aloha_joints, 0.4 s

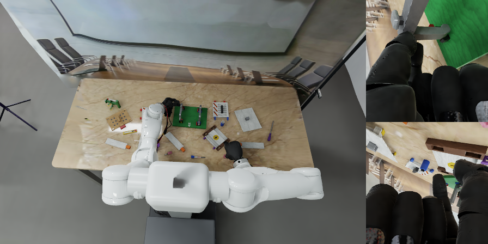R joints -40 -12 -31 -113 -31 45 -48, 325 -266 76, 37 40 -84, -91 -2 -41, 23, tips 9 -130 187, 11 -162 188, -3 -130 114, 11 -124 105, 25 -126 96. L joints 57 -99 -99 -49 36 16 -26, 626 36 87, 27 -96 -3, 62 19 -76, 0, tips 0 152 192, -7 147 178, -25 138 99, -4 131 97, 12 130 94. Camera -166 -34 1308, 47 3 -88, 5 -100 -1
[1.004, -1.721, -1.730, -0.858, 0.626, 0.276, -0.452, 0.00, 0.000, 0.152, 0.192, -0.007, 0.147, 0.178, -0.025, 0.138, 0.099, -0.004, 0.131, 0.097, 0.012, 0.130, 0.094, -0.698, -0.212, -0.549, -1.971, -0.542, 0.785, -0.839, 0.24, 0.009, -0.130, 0.187, 0.011, -0.162, 0.188, -0.003, -0.130, 0.114, 0.011, -0.124, 0.105, 0.025, -0.126, 0.096]

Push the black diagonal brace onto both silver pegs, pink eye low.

[1.004, -1.721, -1.730, -0.858, 0.626, 0.276, -0.452, 0.00, -0.001, 0.152, 0.192, -0.007, 0.147, 0.178, -0.025, 0.138, 0.099, -0.004, 0.131, 0.097, 0.012, 0.130, 0.094, -0.783, -0.163, -0.539, -1.974, -0.335, 0.750, -0.980, 0.27, 0.009, -0.130, 0.186, 0.011, -0.162, 0.188, -0.003, -0.130, 0.114, 0.011, -0.124, 0.105, 0.025, -0.127, 0.096]
